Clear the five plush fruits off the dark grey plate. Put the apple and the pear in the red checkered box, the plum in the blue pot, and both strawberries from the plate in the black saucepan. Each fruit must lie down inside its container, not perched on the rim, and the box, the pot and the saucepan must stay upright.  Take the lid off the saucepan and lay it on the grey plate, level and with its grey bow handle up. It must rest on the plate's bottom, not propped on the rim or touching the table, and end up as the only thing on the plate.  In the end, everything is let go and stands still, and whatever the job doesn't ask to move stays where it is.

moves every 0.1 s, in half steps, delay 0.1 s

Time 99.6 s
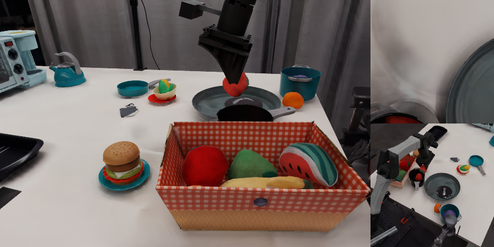C529 R529547372474596505526502597037

R545492446500486477490
R544496450500486477490
R538518465500486477490
R529538477501486480490
R523538490502490484490
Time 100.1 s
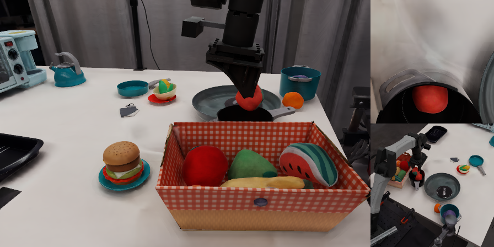C529 R534550362485599501520502598037

R516548500502492486490
R506552508503492488490
R499552510504492493490
R493538511505494497490
R491530510504494499490
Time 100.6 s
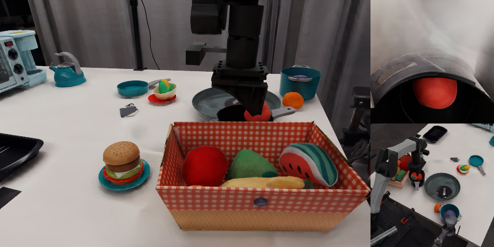C529 R538560361495600499519502598037

R487524511506494502490
R489526511504494501490
R489528511504494501490
R491528512504494501490
R491526512504494501490
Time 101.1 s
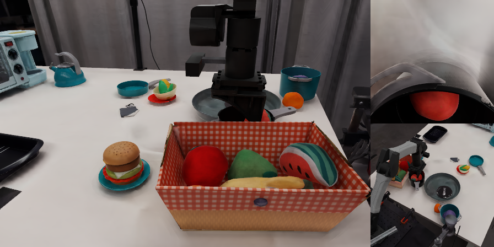C529 R538563361496600498519502598037

R491524512504494501490
R489522511504494501490
R489516510504494501490
R491512510506494502490
R491506510505494503490
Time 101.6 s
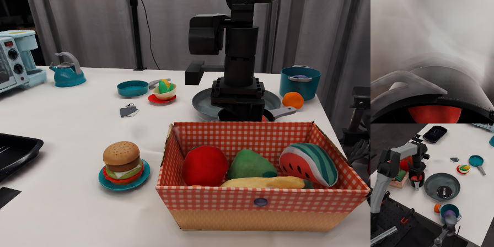C529 R538566361497600498518502598037

R491504512505494503490
R491502512505494503490
R489500511505494503490
R489500510503496503490
R490498508
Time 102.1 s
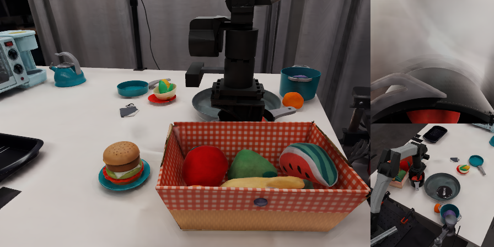C529 R538567362497600499517501599037

R490498506
R491496504
R493496502
R496496499
hold
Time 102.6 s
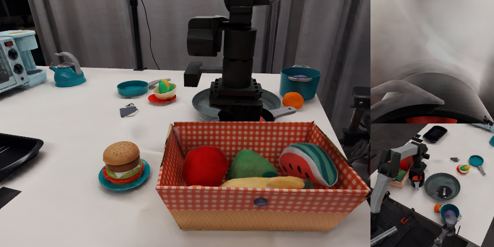C529 R537567363496600500516501599037

hold
hold
R500500500500500500517
R500500500500500500517
R500500500500500500517
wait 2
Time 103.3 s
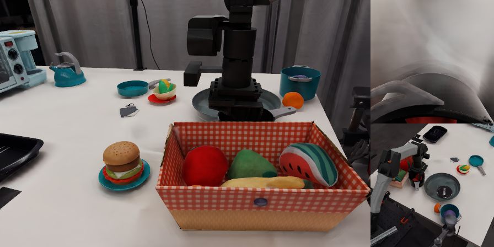C529 R537567363496600500516501599054

hold
hold
R498476501501500502500
R493454502502500507500
R498422501504502518500
R511396499506504524500
